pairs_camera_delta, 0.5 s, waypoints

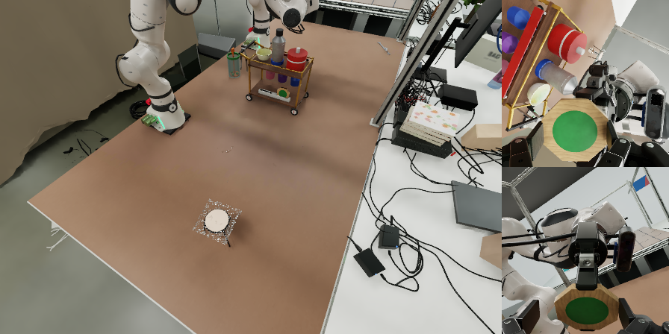R 258 -849 1033, 28 -76 59, 86 47 21, 88. L 265 -848 1042, -45 87 -21, 28 -9 -95, 70. Camera 780, -1 -60 -80

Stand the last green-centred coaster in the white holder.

R: position x=+8 y=+0 z=+7 rotation rx=-0.6 ry=-0.4 rz=+1.0 | L: position x=+1 y=+0 z=+0 rotation rx=+0.1 ry=-0.1 rz=+0.2 grip=-40
